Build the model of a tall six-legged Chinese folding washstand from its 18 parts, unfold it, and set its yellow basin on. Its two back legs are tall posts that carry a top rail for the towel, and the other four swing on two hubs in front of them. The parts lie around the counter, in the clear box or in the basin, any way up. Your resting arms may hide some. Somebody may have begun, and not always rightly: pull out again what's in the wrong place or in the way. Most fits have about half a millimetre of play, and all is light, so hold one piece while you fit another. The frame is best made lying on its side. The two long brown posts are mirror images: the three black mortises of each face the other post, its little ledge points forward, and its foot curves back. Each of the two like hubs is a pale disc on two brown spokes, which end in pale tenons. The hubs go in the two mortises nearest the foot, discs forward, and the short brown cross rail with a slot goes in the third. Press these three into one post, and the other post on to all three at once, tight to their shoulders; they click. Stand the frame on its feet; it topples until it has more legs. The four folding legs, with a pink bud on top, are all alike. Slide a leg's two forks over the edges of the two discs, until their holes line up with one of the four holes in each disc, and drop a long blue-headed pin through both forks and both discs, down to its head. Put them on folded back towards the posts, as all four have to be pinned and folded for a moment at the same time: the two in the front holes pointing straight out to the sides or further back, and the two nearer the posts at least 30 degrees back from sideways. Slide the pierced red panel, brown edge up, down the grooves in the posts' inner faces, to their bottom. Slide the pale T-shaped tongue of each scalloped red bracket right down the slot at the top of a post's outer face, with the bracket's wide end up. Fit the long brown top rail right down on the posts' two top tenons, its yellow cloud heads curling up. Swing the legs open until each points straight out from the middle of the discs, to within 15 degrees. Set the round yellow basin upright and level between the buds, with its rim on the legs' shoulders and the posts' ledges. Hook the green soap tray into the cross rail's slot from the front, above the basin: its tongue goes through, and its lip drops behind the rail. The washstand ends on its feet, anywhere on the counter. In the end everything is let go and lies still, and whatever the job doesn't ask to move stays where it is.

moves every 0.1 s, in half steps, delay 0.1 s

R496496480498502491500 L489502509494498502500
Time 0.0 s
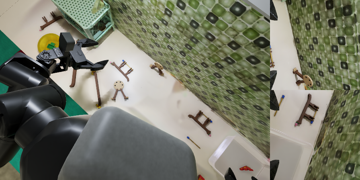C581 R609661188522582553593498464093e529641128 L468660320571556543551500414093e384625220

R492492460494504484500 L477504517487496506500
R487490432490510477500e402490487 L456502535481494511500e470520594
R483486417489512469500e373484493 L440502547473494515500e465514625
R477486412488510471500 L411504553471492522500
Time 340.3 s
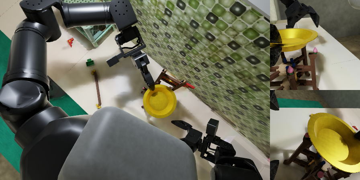C581 R534677232428557538569558543093e563629132 L522664274541545421480589541007e427609321

L499520508493500498494
L501520510493500498494
L502520511492500497494
L506516513493500498494
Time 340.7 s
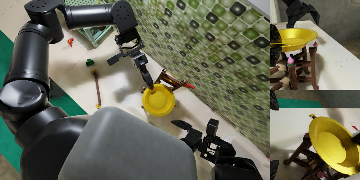C581 R534677232428557538569558543093e563629132 L521668276542541419482591536007e429611321

L507510515
L510506515e517490507
L512506514e517486507
L507514508
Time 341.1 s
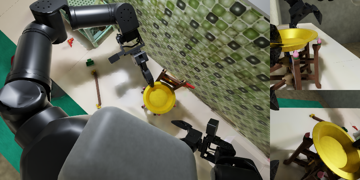C581 R534677232428557538569558543093e563629132 L522670279542538418482592534006e431611321

L503516503
L503512500
L502510499
L500506497
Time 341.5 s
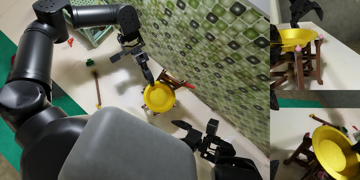C581 R534677232428557538569558543093e563629132 L523672280542539418482592534006e433611321

hold
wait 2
L502502499
L502504499
L502508499
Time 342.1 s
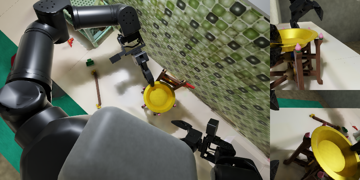C581 R534677232428557538569558543093e563629132 L523673280542539418482592534006e433612321

L502510499
L500510497
L502508499
L500508500
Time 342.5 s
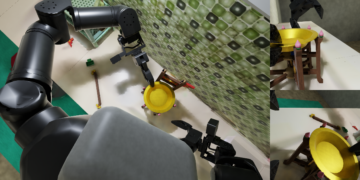C581 R534677232428557538569558543093e563629132 L523675280542539418482592534006e434612321

L500506500
hold
Le500492503
Le500492503
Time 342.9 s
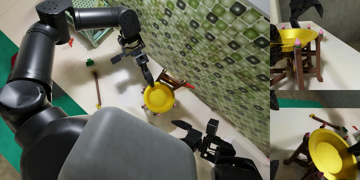C581 R534677232428557538569558543093e563629132 L523676279542538418482592534006e434612321

hold
hold
hold
L498500501502500499520
L500500500502500499520
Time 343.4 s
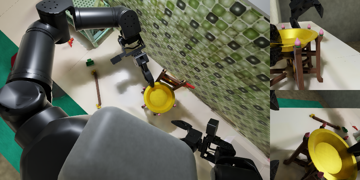C581 R534677232428557538569558543093e563629132 L523676279542538418482592534007e434612321

L500500500500500500517
L500500500500500500507
hold
hold
